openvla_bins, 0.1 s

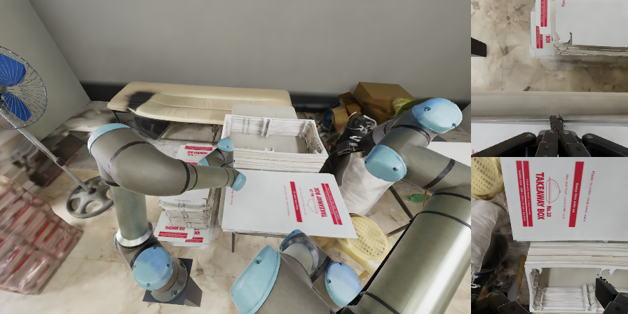R 435 -14 672, 3 24 97, -100 -5 5, 88. L -52 157 1051, -2 69 73, 6 -72 69, 0. Camera 912, 2 -69 -72

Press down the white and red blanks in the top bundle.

128 128 128 128 128 128 255 123 126 128 128 128 128 0
